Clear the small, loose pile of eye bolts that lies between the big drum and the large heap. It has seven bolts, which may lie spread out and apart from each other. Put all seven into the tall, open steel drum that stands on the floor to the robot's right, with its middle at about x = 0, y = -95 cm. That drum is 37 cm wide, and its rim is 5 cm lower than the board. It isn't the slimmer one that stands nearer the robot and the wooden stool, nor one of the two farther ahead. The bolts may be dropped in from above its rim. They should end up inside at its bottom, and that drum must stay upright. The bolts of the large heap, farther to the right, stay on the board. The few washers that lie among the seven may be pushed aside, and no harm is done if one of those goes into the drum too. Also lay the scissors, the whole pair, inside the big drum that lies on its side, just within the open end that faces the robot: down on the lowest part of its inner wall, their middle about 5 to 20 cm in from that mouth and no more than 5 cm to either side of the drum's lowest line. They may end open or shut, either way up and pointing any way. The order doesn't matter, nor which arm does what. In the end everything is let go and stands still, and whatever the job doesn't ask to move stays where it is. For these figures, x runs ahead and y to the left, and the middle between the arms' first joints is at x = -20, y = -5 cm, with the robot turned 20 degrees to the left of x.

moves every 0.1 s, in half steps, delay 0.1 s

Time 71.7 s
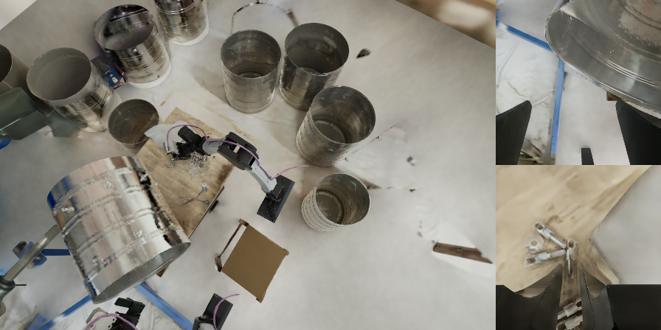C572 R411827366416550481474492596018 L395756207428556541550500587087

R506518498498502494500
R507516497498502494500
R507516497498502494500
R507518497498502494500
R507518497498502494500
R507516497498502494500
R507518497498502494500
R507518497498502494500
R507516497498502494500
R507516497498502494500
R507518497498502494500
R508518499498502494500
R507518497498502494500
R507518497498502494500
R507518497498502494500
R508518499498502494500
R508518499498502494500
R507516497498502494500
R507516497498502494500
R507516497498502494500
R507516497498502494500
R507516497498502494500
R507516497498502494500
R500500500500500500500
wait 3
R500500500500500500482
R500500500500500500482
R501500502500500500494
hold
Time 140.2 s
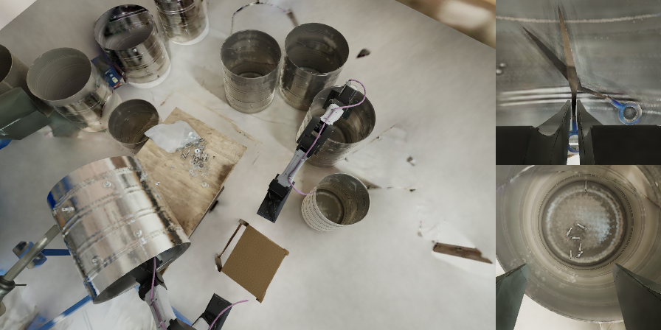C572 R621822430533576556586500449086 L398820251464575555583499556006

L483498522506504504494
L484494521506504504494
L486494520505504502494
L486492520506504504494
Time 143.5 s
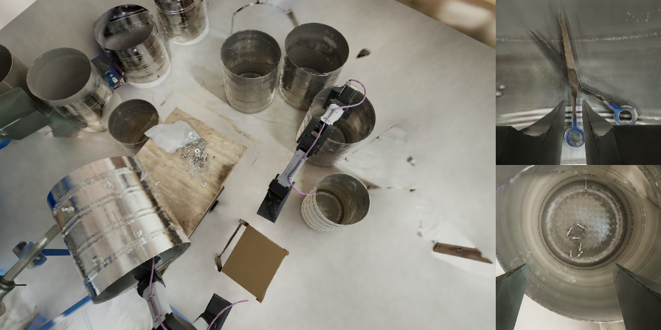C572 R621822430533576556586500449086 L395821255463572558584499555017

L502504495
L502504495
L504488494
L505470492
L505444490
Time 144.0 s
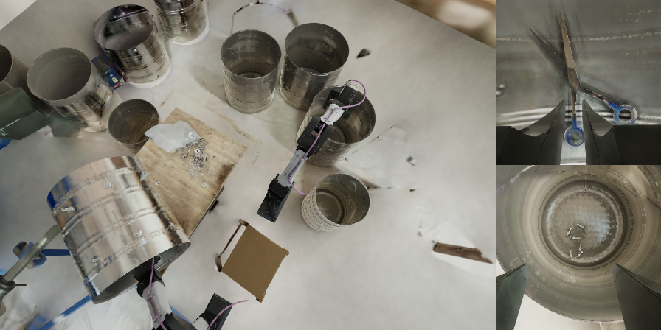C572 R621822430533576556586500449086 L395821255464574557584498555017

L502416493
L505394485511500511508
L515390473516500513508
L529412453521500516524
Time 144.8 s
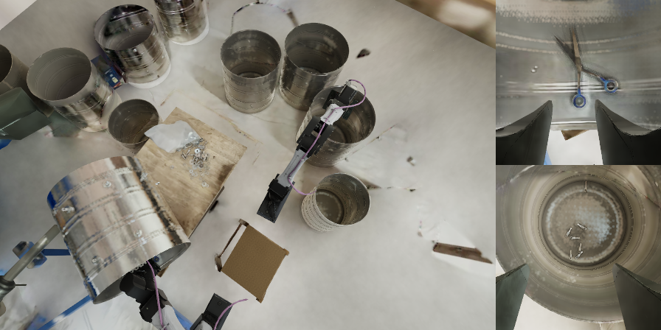C572 R621822430533576556586500449086 L400796245455559567583500556047

L548506445515502507511
L541504456514504508515
L538510464510504505515
L535514467510504503509
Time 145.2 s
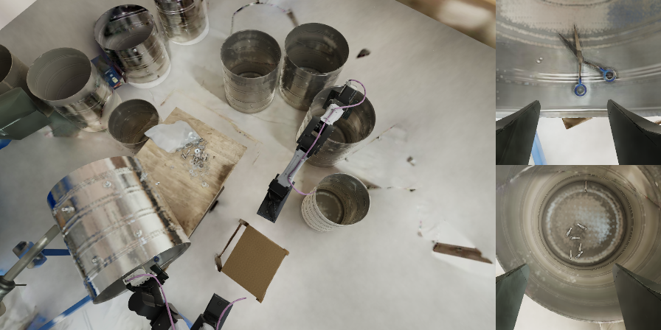C572 R621822430533576556586500449086 L405792237450548573583501556073

L531516473507504502500
L524520480
L522522485501504497509
L521526483501502497509
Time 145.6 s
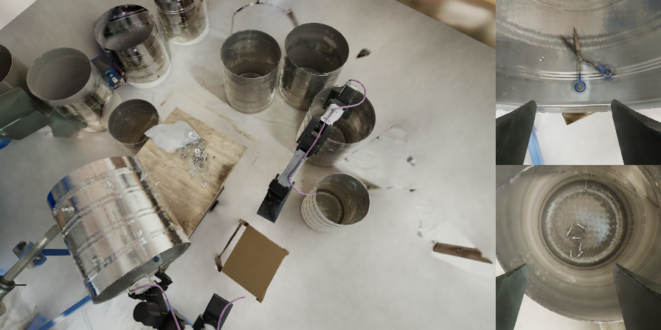C572 R621822430533576556586500449086 L408790234449541576583501556079

L523528481503502497506
L523526481503502497500
L523524483503502497500
L521526488
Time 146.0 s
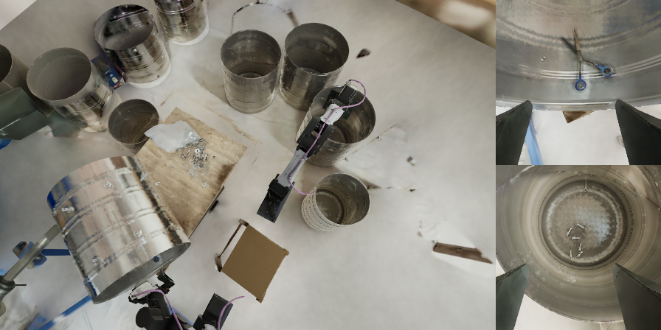C572 R621822430533576556586500449086 L409789231448537577583501556085

L516530492498502494500
L514534492495502493500
L512536493495502491500
L512536493495500491500
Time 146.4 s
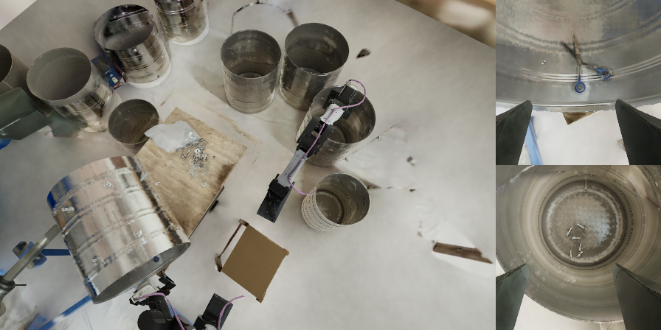C572 R621822430533576556586500449086 L410787231448534578584502555085

L510536494495500491500
L510536494495500491500
L510536494495500491500
L510536494495500491500
L510536494496500491500
L509528495497500493500
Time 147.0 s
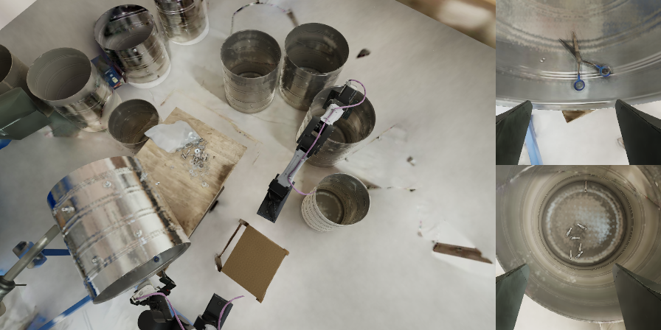C572 R621822430533576556586500449086 L410789230449536578584501555085

L506516498
L506510498
L506510498
L506510498
L504510499
L504510499
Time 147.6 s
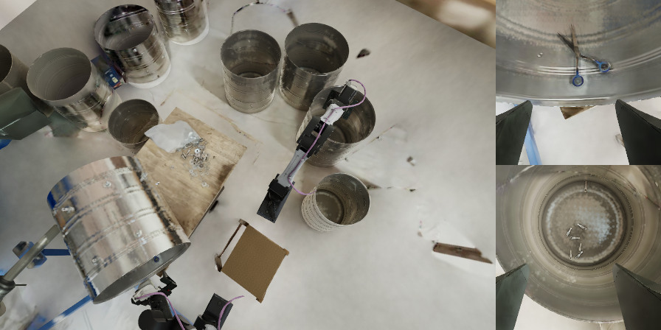C572 R621822430533576556586500449086 L411791230449537578584500555085

L504508499
L504506499
L504506499
L504506499
L504506499
L504506499
L504506499
hold
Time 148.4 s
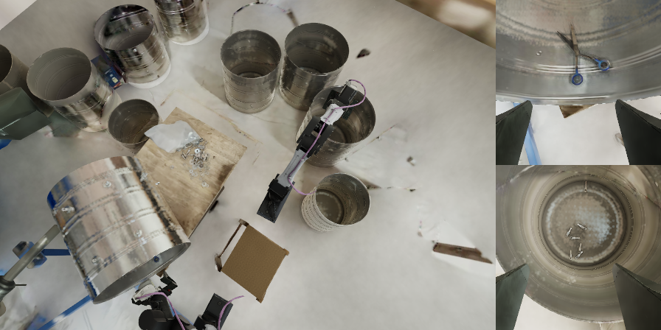C572 R621822430533576556586500449086 L411792230449537578584500555085

hold
hold
hold
hold
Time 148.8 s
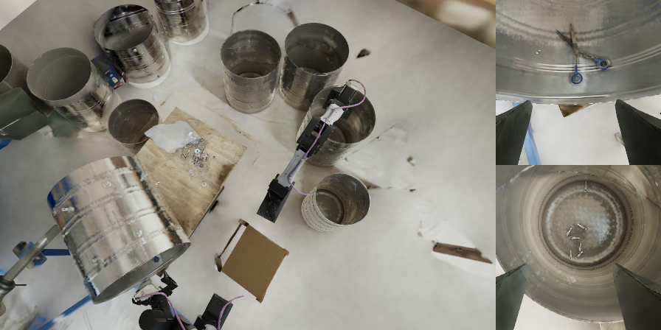C572 R621822430533576556586500449086 L411792230449538578584500555085

hold
hold
hold
hold
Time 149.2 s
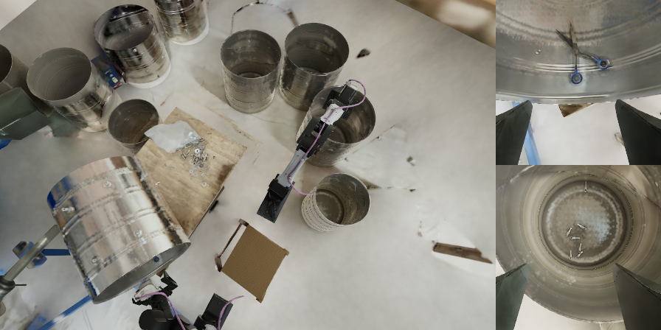C572 R621822430533576556586500449086 L411792230450538578584500555085

hold
hold
hold
hold
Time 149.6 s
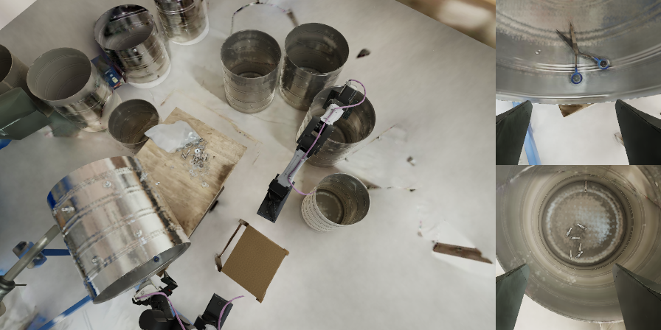C572 R621822430533576556586500449086 L411792230450538578584500555085

done
